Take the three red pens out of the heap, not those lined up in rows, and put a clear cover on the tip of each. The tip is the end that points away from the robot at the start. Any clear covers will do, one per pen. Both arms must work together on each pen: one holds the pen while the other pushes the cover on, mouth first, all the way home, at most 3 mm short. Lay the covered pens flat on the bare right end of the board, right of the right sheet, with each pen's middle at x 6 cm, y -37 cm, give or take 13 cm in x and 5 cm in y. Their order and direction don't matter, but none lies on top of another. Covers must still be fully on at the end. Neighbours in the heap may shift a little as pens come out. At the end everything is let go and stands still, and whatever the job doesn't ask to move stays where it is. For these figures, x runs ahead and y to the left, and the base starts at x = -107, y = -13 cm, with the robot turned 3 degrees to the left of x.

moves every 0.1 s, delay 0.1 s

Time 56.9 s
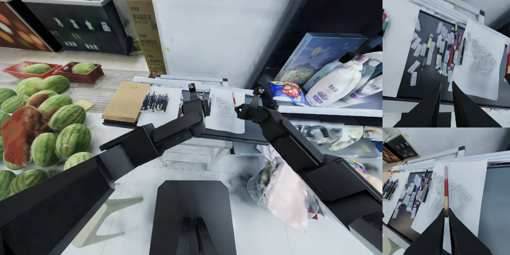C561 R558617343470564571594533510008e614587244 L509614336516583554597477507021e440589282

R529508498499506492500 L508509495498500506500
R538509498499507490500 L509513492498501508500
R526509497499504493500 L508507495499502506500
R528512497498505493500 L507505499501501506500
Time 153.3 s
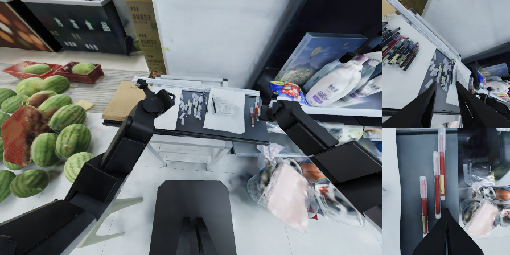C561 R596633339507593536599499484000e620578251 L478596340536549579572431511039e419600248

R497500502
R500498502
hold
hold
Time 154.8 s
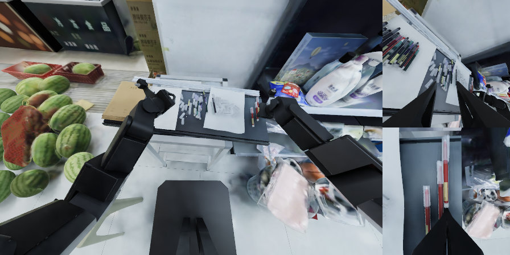C561 R595633344506593536599500484000e618578255 L478596340536549579572431511039e419600248

hold
R500502499
R500502498
R500502498
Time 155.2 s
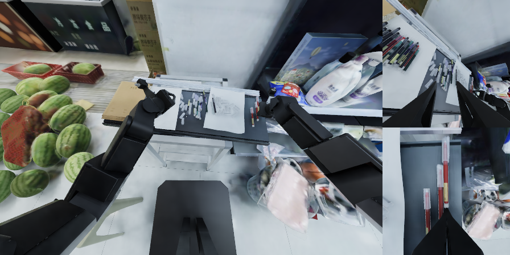C561 R596633345506593536599500484000e618578256 L478596340536549579572431511039e419600248

R500502498
R500502498
R500502498
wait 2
R500498498
R500496497
R501488495
R501480492
R500467489502499499540
R501458486502499499540
R495457482503499499529
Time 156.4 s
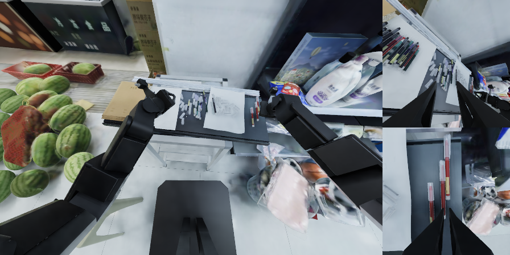C561 R594627341505594533599501483020e620576255 L478596340536549579572431511039e419600248

R491459479504499499509
R491468480504498498500e516484491
R494474484503498498500e516481495
R499483491502497498500
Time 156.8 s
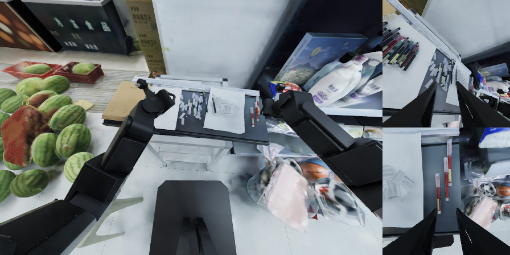C561 R590617334505594533598501482038e624573251 L478596340536549579572431511039e419600248

R499485500503498499500
R502488502
R503488502503499499500
R503488503503499499500
R503488502
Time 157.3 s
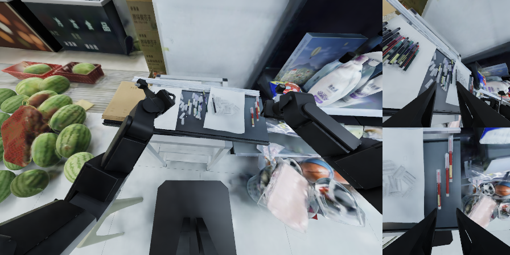C561 R589616332505594533599501483038e625571251 L478596340536549579572431511039e419600248

R503491502
R502493502
R501496501
R501497501
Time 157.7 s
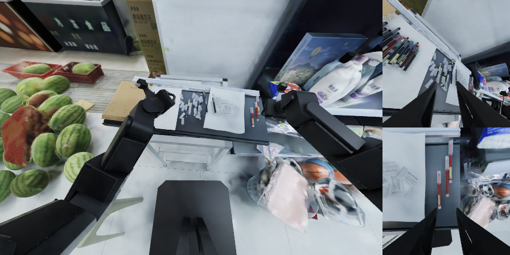C561 R590614332505594535599500484038e626570251 L478596340536549579572431511039e419600248

R501498501
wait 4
R493500503500499500495
R485500506499499500495
R472501511499498500490
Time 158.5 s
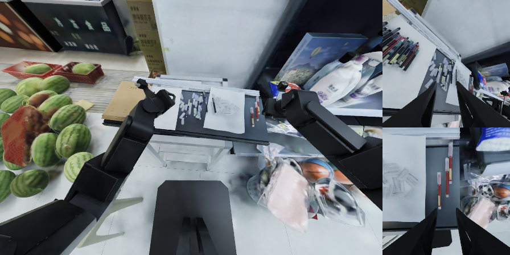C561 R590613333506593535599500484035e626570252 L478596340536549579572431511039e419600248

R458506513498497501490e482503532
R464508509498498502490e486499528
R470507510497497501490
R468508511497498501490
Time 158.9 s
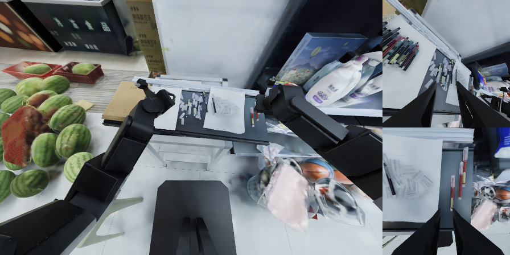C561 R579612337505593535599500487020e621569262 L478596340535549579572431511039e419600248

R463508512497498501491
R462509512498498501493e478499531
R465508514498499500495e478494532
R467506512497498499495
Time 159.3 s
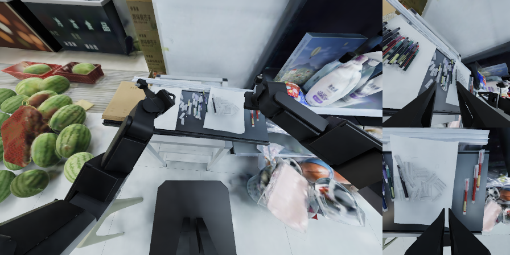C561 R567613342503594534599501489005e615570271 L478596340536549579572431511039e419600248

R463507513498498500500
R463510513497497500500
R466509513497498500500e475495527
R467508514e474491528
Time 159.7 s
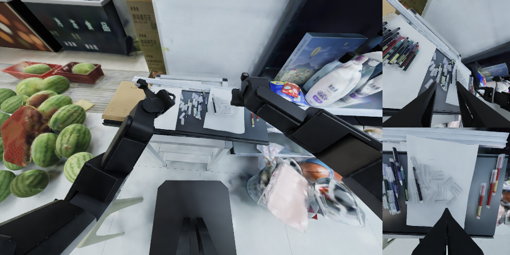C561 R554614346502595532600501492000e606570280 L478596340536549579572431511039e419600248

R466508514498498499500
R465510512498498500500
R471518508497498500500
R482522507e480502510
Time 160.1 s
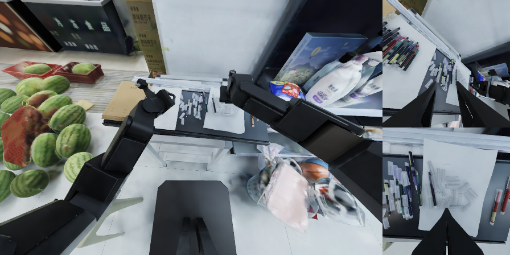C561 R543616352501595532600501494000e597568289 L478596340536549579572431511039e419600248

R487524506e483502508
R489519505
R488514503
R490514500
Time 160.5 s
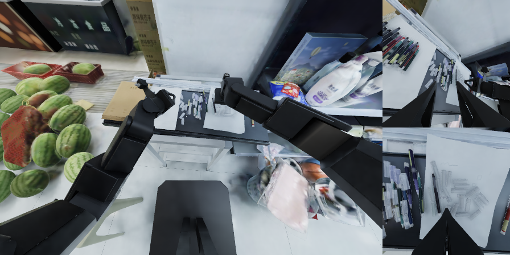C561 R539622355502595531600500494000e593569291 L478596340536549579572431511039e419600248

R493515498
R494516497
R493516496497500501500
R492517494497500501500
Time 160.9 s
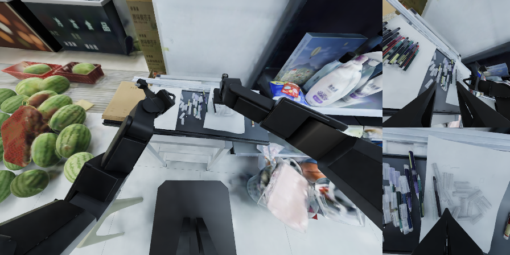C561 R539623356502595532600499495000e591569291 L478596340536549579572431511039e419600248

R493517492497500501500
R493517492497500501500
R493514493497501501500
R493512494497501501500
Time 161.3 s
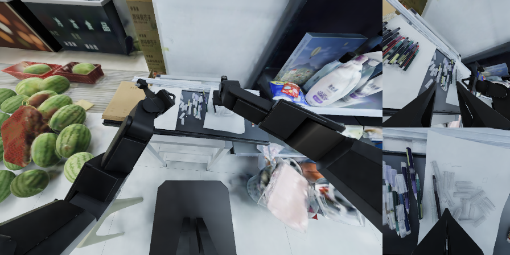C561 R539626356503595532600499495000e590570291 L478596340536549579572431511039e419600248

R492510494497500501500
R493509494497500501500
R494509494497500501500
R494509495497501501500
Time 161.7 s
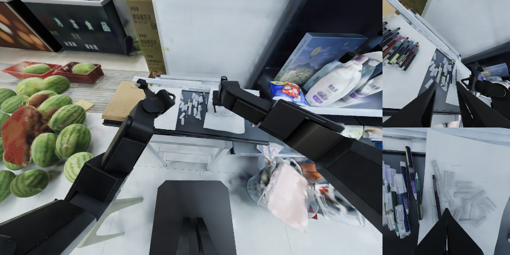C561 R538626356503595532600499495000e590571291 L478596340536549579572431511039e419600248

R495508495
R497504497
hold
hold
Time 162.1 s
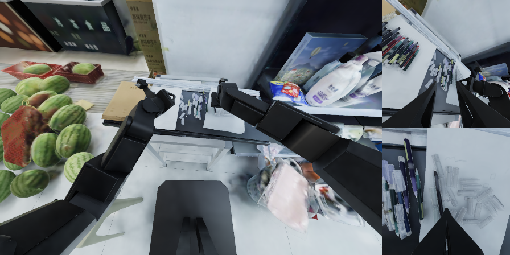C561 R537629355502595530600500495000e589572291 L478596340536549579572431511039e419600248

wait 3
R500503500
R499506500
R500510499
R499511498
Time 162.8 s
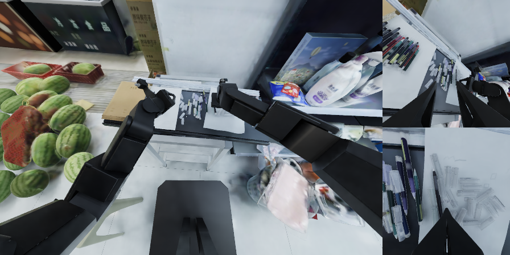C561 R537630355502596529600500495000e588572290 L478596340536549579572431511039e419600248

R500508499
R500506499
R500503500
R500502499
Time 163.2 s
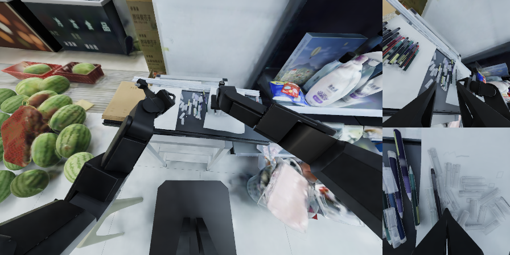C561 R537633355502596529600499494000e588573290 L478596340536549579572431511039e419600248

R498501500
R496501500
R493500501
R492500501
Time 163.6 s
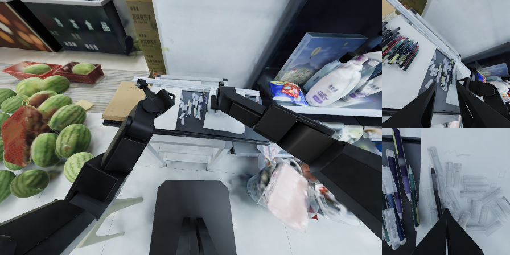C561 R537634355502596529600500494000e587574290 L478596340536549579572431511039e419600248

R491499502
R490499503
R489498504
R488498504
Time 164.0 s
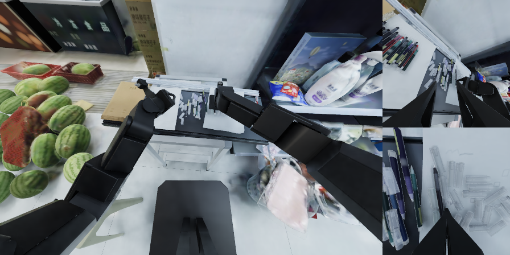C561 R535634355502596528600500493000e585574290 L478596340536549579572431511039e419600248

R488498504
R487498503
R489498502
R500500500500500500500 B500500500
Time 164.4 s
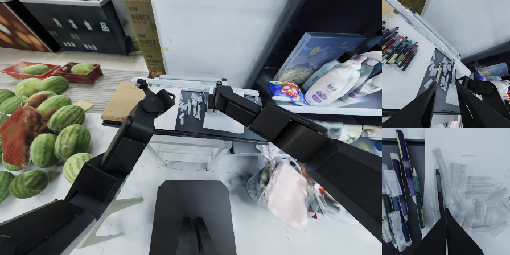C561 R534634356502596528600500492000e584574291 L478596340536549579572431511039e419600248

R500500500500500500500 B500500500
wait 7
R502498500501499500500
R502496500501498499500
R502495500
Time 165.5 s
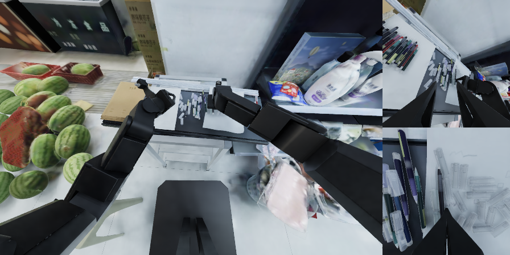C561 R533634356502596528600501493000e583574291 L478596340536549579572431511039e419600248

R503494501502498500500
R502494502
R501495502
R499496503
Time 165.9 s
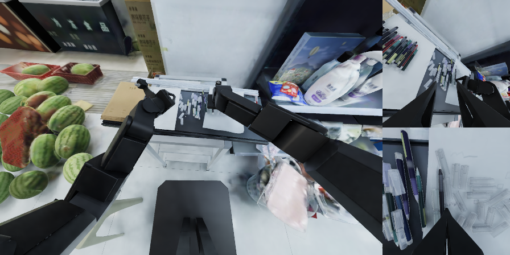C561 R533633356501596529600501494000e584574291 L478596340536549579572431511039e419600248

R496496505
R494496506
R492496507
R491495507
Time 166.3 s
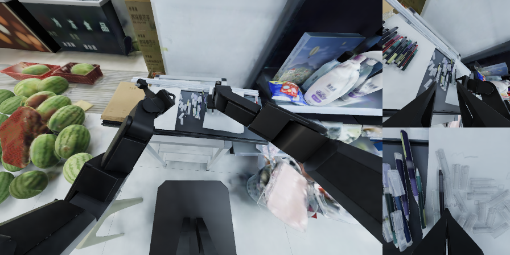C561 R533634356501596529600501494000e583574291 L478596340536549579572431511039e419600248

R490496507
R491496506
R492496505
R493492505
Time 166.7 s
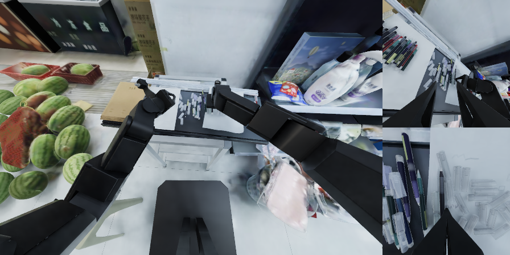C561 R532634357501596529600500494000e582574292 L478596340536549579572431511039e419600248

R494489505
R497484508
R501480512
R505479517
